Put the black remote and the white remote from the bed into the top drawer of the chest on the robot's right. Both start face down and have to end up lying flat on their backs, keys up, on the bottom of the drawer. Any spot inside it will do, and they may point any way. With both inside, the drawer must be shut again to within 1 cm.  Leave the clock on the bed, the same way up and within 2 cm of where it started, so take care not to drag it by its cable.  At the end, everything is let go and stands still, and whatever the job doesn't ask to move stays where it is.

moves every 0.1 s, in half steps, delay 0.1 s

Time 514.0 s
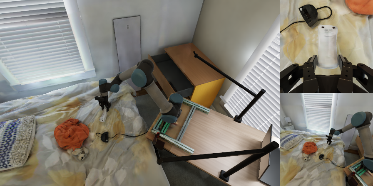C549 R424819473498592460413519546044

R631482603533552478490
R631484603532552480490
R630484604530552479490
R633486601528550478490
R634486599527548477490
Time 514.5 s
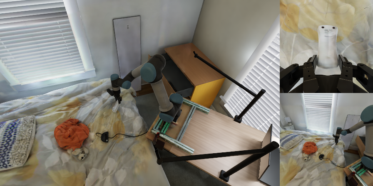C549 R454815496503599484443515580044

R636488596522546476490
R639488595519544477490
R641490592515542476490
R643492588512540474490
R642494586506540475490
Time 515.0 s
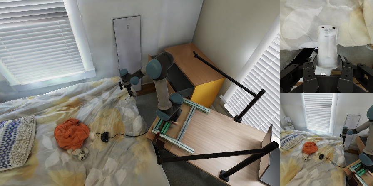C549 R485812518518598496476508597044

R644494582503538476490
R645496581499536476490
R649498578496534473490
R648498577492532476490
R649500576492532476490
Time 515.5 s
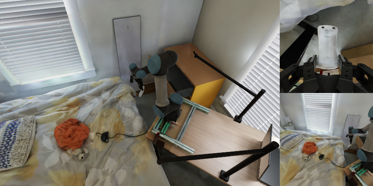C549 R517811537535593490506509599044

R646500576491532477490
R648502577490532475490
R646500576489532476490
R646502576489530476490
R646502576491532477490
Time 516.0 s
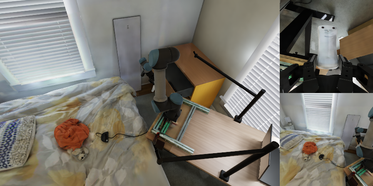C549 R550810554547584473533512594044

R646502576492532476490
R646502576492532476490
R646502576489532476490
R646502576489532476490
R646502576489532476490
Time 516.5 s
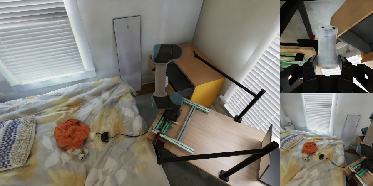C549 R583808572552573456557509582044

R643508574491530477490
R639516572490530479490
R627540562491528480490
R618560553490526482490
R594586538490520486490
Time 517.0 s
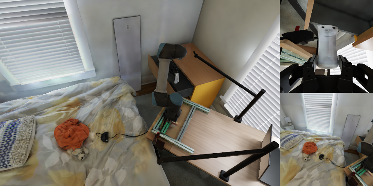C549 R614811588551560439575503566044

R579598529490516489490
R557610515492512495490
R550612508493510496490
R540614504492510497490
R538616503493508496490
